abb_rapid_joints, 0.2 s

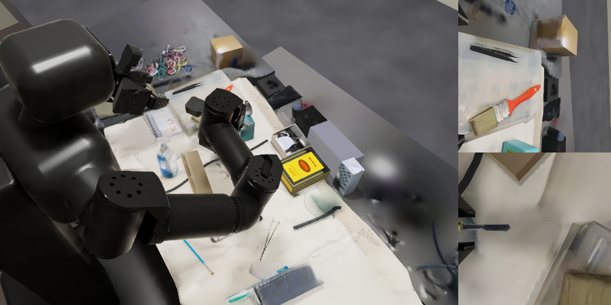R joints -58 -19 85 -95 13 54 74, 420 6 6, -3 10 -99, 94 35 1, 25. L joints 24 12 14 -162 32 83 8, 365 225 136, 82 -13 -55, -16 -99 0, 105. Camera -42 -571 1028, 38 44 -82, 76 -65 0
T_ROB_R: MoveAbsJ [-57.7,-19.0,85.2,-95.4,12.7,54.1,73.6], vmax, fine, tool0;
T_ROB_R: g_MoveTo 24.5;
T_ROB_L: MoveAbsJ [23.8,12.4,14.1,-161.6,32.0,82.8,8.0], vmax, fine, tool0;
T_ROB_L: g_MoveTo 104.6;

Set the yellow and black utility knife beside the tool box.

T_ROB_R: MoveAbsJ [-57.7,-18.8,85.2,-95.1,12.7,54.1,73.9], vmax, fine, tool0;
T_ROB_R: g_MoveTo 23.8;
